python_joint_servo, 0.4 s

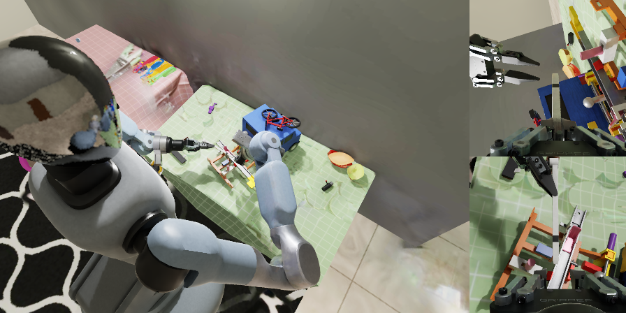R joints -16 56 -24 102 -10 -34 -67, 455 13 168, 13 50 -86, 95 17 25, 27. L joints 5 -27 89 -96 40 21 -50, 431 130 157, 68 -73 -6, 19 26 -95, 10. Camera -15 -393 1122, 41 36 -84, 67 -75 0
right.servo_j([-0.281, 0.970, -0.412, 1.772, -0.180, -0.596, -1.172])
right.gripper.move(0.027)
left.servo_j([0.084, -0.473, 1.556, -1.672, 0.707, 0.360, -0.872])
left.gripper.move(0.010)

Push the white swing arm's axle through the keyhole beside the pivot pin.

right.gripper.move(0.028)
left.servo_j([0.080, -0.482, 1.560, -1.666, 0.719, 0.367, -0.864])
left.gripper.move(0.000)
